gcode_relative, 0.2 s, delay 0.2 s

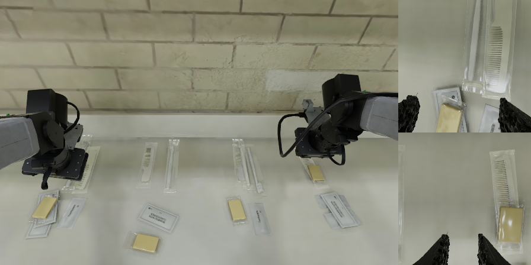R 400 -271 103, 43 -1 -90, -1 -100 1, 27. L 349 347 94, 37 36 -86, 7 -93 -36, 67. Camera 3 33 548, 73 -4 -69, -3 -100 3

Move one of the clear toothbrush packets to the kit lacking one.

T1 G91 G1 X-0.2 Y18.9 Z-0.1 A0.0 B0.0 C0.2 S25.9
T2 G91 G1 X-14.1 Y6.3 Z2.9 A-2.6 B-0.5 C0.2 S67.5
